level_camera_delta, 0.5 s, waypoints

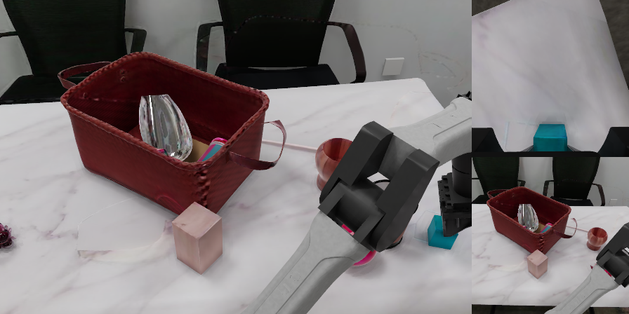R 383 628 506, 33 94 -8, -24 0 -97, 37. Camera 675, 0 68 74, 100 0 0

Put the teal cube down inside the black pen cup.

R496476497499496500463
